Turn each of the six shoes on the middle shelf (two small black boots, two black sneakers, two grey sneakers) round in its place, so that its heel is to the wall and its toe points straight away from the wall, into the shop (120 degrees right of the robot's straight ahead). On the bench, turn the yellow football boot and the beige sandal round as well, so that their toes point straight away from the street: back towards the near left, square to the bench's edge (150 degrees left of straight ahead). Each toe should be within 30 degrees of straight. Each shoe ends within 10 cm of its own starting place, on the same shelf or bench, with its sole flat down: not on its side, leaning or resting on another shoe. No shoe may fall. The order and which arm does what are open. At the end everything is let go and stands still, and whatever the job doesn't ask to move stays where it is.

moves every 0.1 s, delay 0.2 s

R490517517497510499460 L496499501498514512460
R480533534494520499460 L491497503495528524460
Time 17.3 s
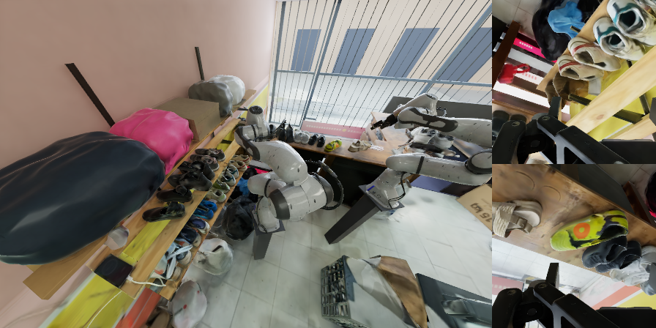C544 R766651509490588546401497484089e775604360 L504651460491589545401499483089e545606316

R471549550491528499460 L488496504492539533460
R467559561488532499465 L489495506489545537460
R468563567487534500475 L490494507485547537469
R467561572487534502486 L489494508482548537478
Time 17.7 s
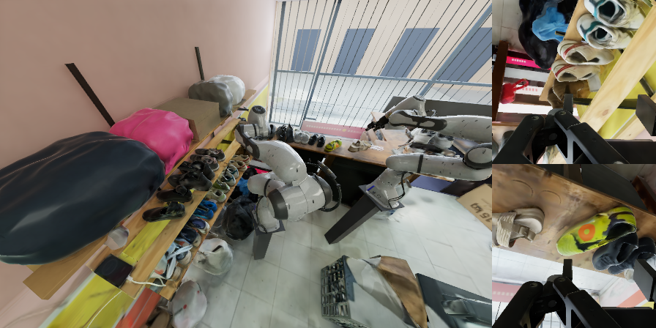C544 R760658515498590543400497502060e771597368 L501651460482588543403477508063e543606316

R465559574487534504500 L488493508478548536487
R464558575488534505500 L486492508475547536500
R464558576489535506500 L485492507470546534500
R463558576490535506500 L485491506467545532500
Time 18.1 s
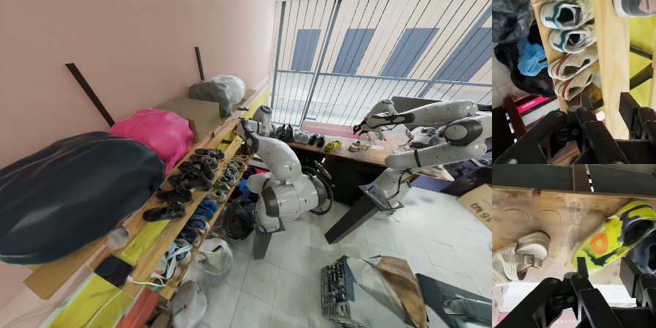C544 R750676530511595531407499536040e760582397 L498650461468586540433449555036e538604317

R462559576490535508500 L484491506463545530500
R462560574490535509500 L484490507461544528500
R463560573490535509500 L483490507459544525500
R463560572491536509500 L483490508457543523500
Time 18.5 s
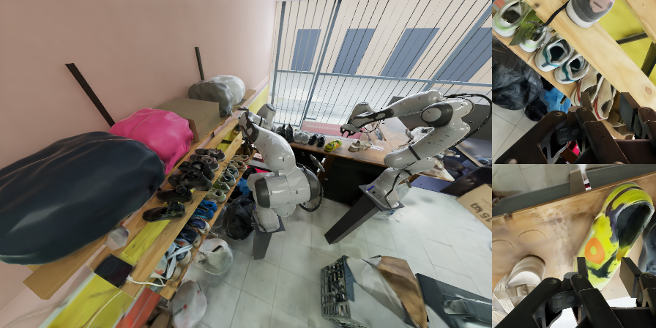C544 R739692547514597518424499565040e759579431 L494649462456584531483458589036e532599322

R473543554493526506500 L487491507468531516500
R483527536495516503500 L491492506480518510500
R494511520497508501500 L494493504489509505500
R500499511498504499500 L495493501493504504500
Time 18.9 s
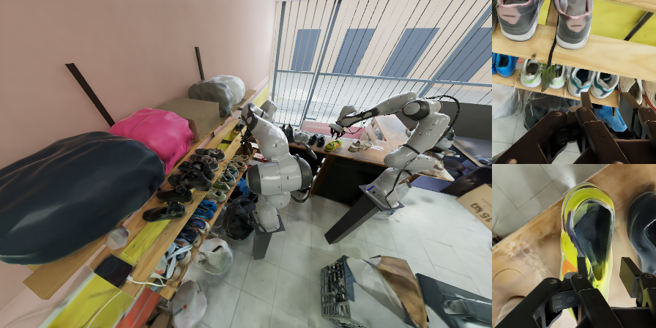C544 R730708564508599507447498585040e764588459 L491648464449583520524492597036e527593330

R502493506499502498500 L496493499496503503500
R502493503499502498500 L496493499497502502500
R502496502 L498494500
R502499501 L498496500
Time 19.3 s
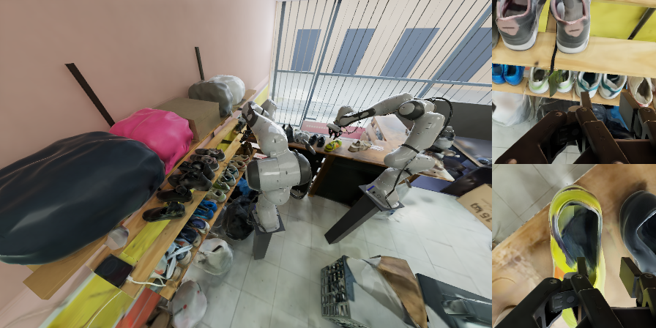C544 R728710567508600505450499587040e765591465 L490648464447583518529498596036e526591332

R502501500
R502502500
R501502500
hold
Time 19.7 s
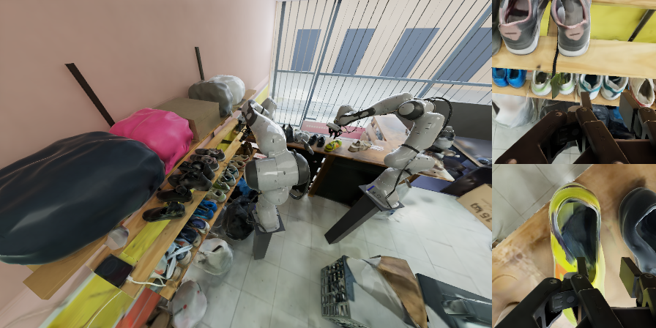C544 R729709567509600505451500587040e764591465 L489646464447583517530500595036e525591333

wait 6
L501500500e503500500
L502500500e510500499
L504500501501500499500e521499498
L505500502502501497500e534499498
L507502504503502496500e549499500
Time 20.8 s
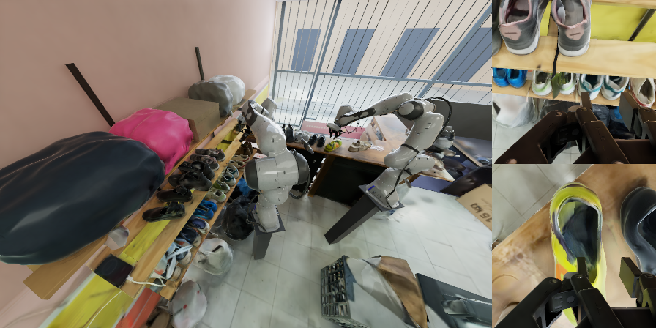C544 R729710567509600504451501587040e764592466 L489646464447583517530500595036e526591333

L505504506503502496500e561500503
L502507508504501497500e569500509
L498511510504501498500e573501516
L492514512504500498500e575502523
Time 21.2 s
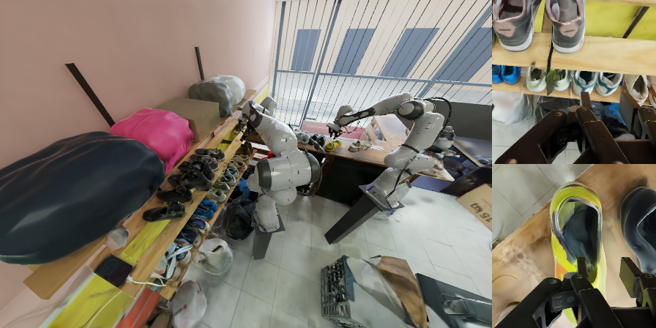C544 R729710567509600504451501587040e764592466 L491645465450584520531496595036e537591333

L485517512505499499500e574504531
L477518512505498500500e571505538
L470519511505497502500e566506544
L465520508504496503500e559507548
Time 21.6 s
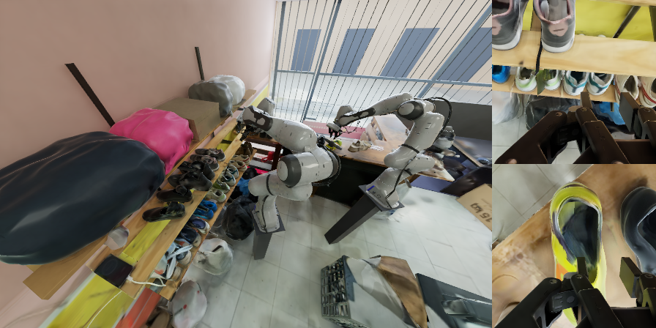C544 R729710567509600504451501587040e764592466 L490647469452584523531492595036e556591340

L462520505504495504500e551507549
L461519502504495504500e542507548
L463517499503495504500e534507543
L468514497503496504500e526507536
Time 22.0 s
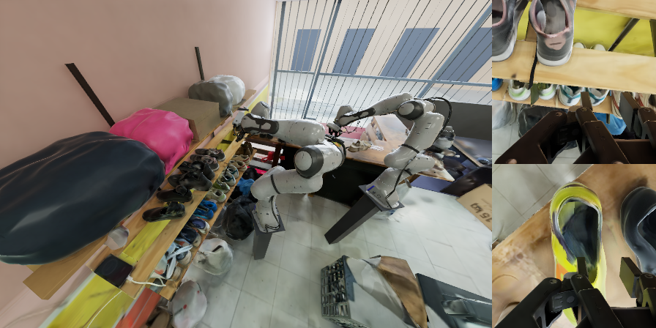C544 R729710567509600504451501587040e764592466 L481652473450583525529489595036e571592352

L476511496502496503500e519506526
L484508496502497502500e513505516
L490505496501498502500
L493504497
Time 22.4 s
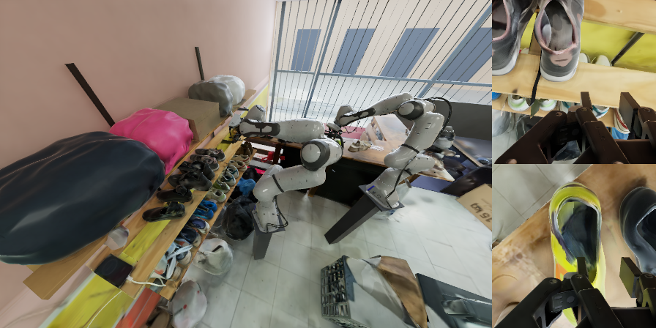C544 R729710568509600504451500587040e764592466 L473655473447581525526488596036e577593361

L494504497
L494504497
L493504497
L494504496
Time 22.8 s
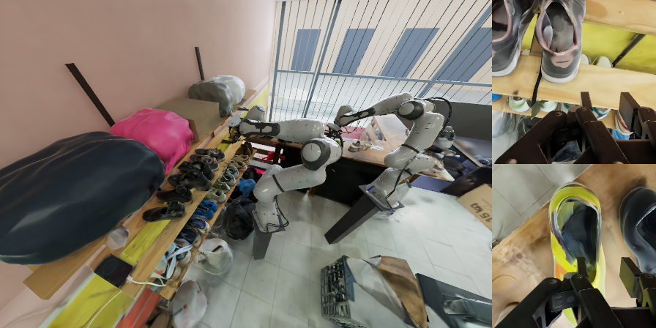C544 R729710568509600505451500587040e764592466 L473655473447581524526488596036e578593362

L496502496
L498500497
L500499498
L501498499
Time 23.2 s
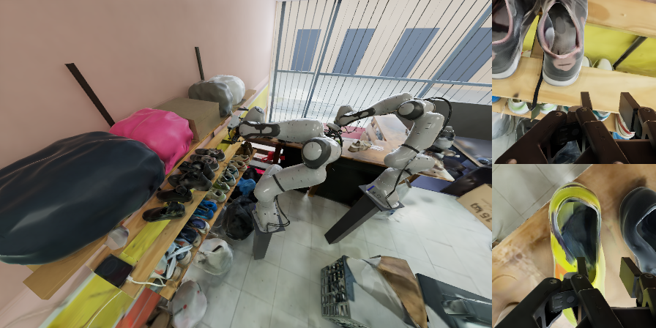C544 R729710568509600505451500587040e764592466 L471656473446580524525487596036e579593364

hold
hold
hold
hold
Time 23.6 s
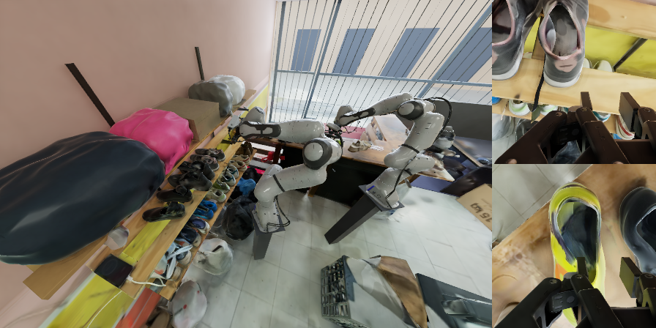C544 R729710568509600505451500587040e764592466 L471656472445580525525487596036e580594364

hold
R502509503499499503500 L482509503504498507500
R504518506497499506500 L464516505508497515500
R505526508496499508500 L448524506511494521500
R504531508495500509500 L441530504512492523500
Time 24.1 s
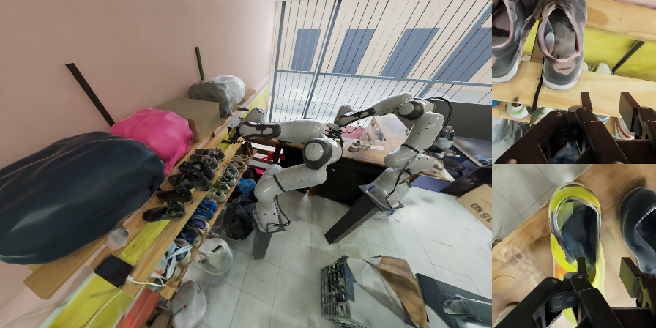C544 R729710568508600504451500587040e765592466 L469656473442577527526486596036e581594366

R500531508496500507500 L441531506510493513500
R497530508497500505500 L443531509508496502500
R495527506498501504500 L449530513505500489500
R496526505499501503500 L455531520504503479500
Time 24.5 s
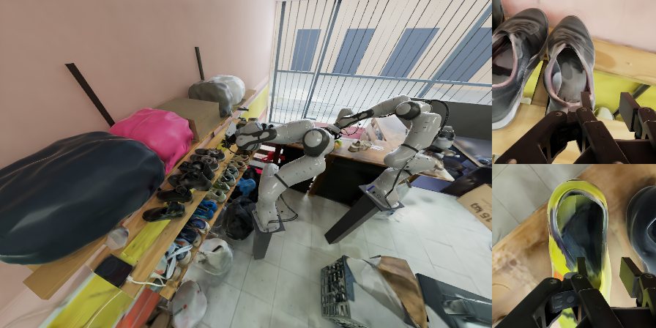C544 R732719569503600501450501587040e767595471 L452663472426560529523482596036e581594383

R498524505 L467536527503505475500
R500522505 L476540529501507475500
R500520505 L485543527500506479500
R501519505 L492541525499505483500
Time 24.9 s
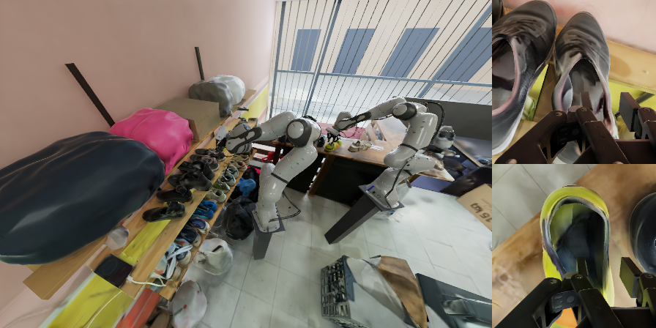C544 R730727569499600500450500587040e768599475 L440671473433568530520477595036e564585392

R501513505 L497528520499504489500
R501507505 L497515515499503493500
R501503506 L501511512499502495500
R502500506 L503510510499501495500
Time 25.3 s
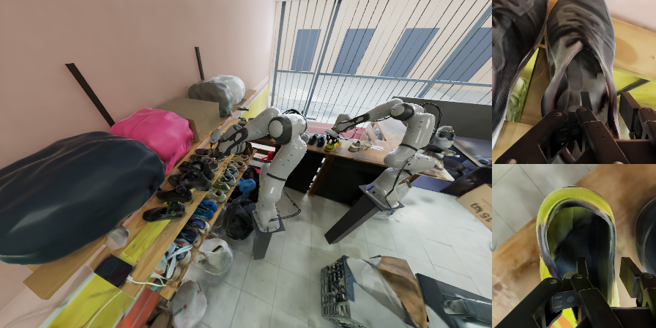C544 R730732569498600499450500587040e768601477 L436680477444576533520474594036e547580392

R502500506 L503509508499501496500
R502500505 L503509508498501496500
R501501504 L503509508499501496500
R500501502 L503508507500500496500
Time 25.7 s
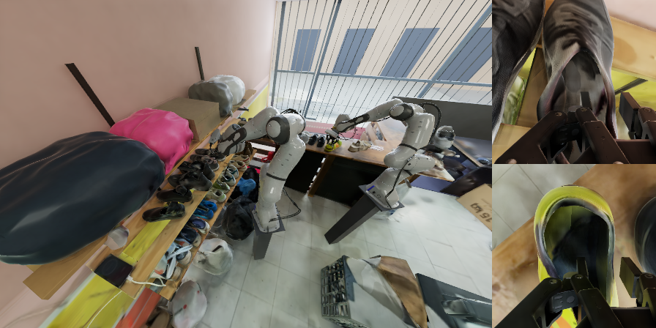C544 R730732569499600500450500587040e768602478 L436681478445577533521474594036e545580392

L503506504
L503504501
L503502498
L503502497
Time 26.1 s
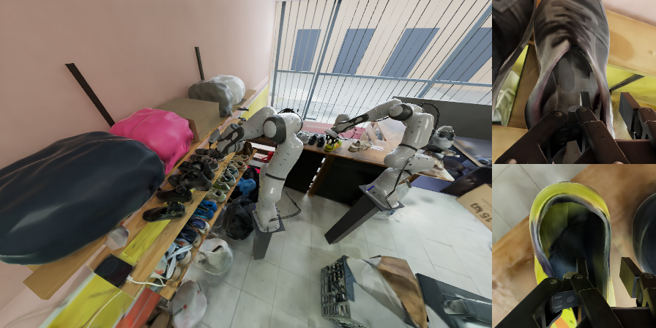C544 R730732570500600500450500587040e767602478 L436682480448579533522474594036e541579392

L503501496
L503501496
L503501496
L503501496
L503501496
L503501496
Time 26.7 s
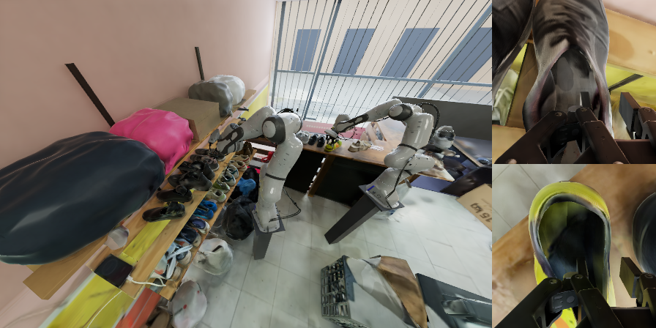C544 R730732570500600500451500587040e767602478 L436682481449579534521474594036e541579392

L503501496
R500499499499500500460 L503501496500499500464
R500499499499500500460 L503501496500499500464
R500499499499500500463 L503501496500499500467
R500499499500500500474 L503500497500500501476
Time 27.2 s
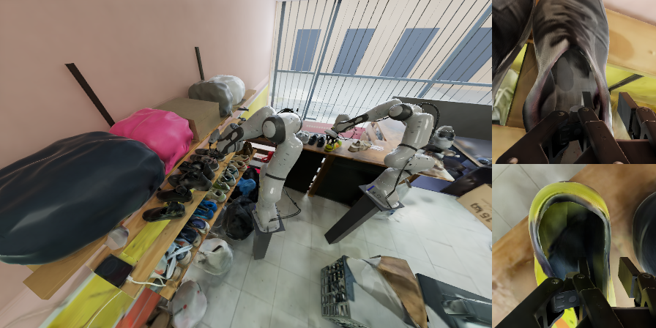C544 R730732570500600500451500587032e767602478 L436683480449579533521474594029e541579392

R500500499500500500484 L502499498500500501485
R499501498500500500485 L502499498500500501493
R499501498500499500485 L501499497500500501494
R499501498 L501499497499500501494
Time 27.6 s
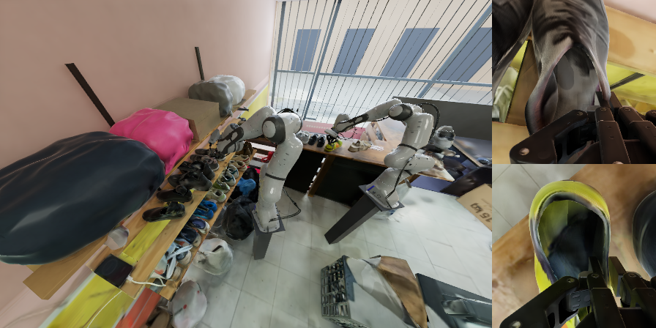C544 R731732571500600500451500587015e767602478 L437683481449579533520473594006e541579392

R499501498 L501499497
R499501498 L501499497
R499501498 L501499497
R499501498 L500499497
R499501498 L500499497
L499499497
L499499497
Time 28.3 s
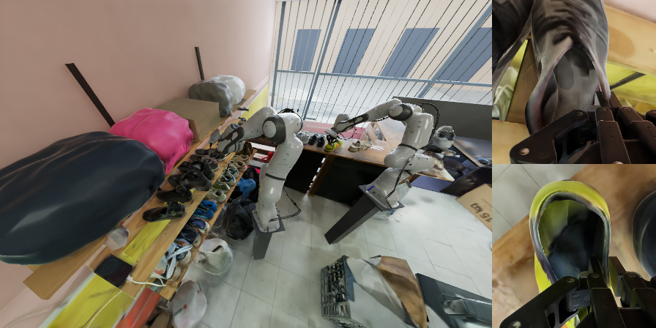C544 R731732571500600500451500587015e767602478 L437683480449579533520474594006e541579392

L499500497
L498500498
L498500498
L498500498
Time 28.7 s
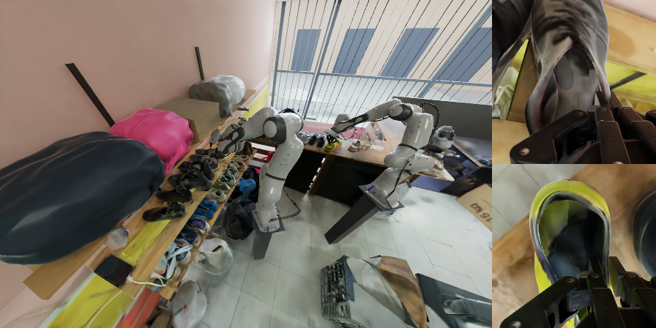C544 R731732571500600500450500587015e767602478 L437683480449579533520474594006e542579392

L498500498
L498500498
L498500498
L498500498
L498500498
L498500499
R499477499 L512494496499501497494
R500453499 L527489493499502493494
R500430500 L547489491497505486494
R503412501500499500487 L563488492497508482494
R515404506501484500487 L575489493496510479494
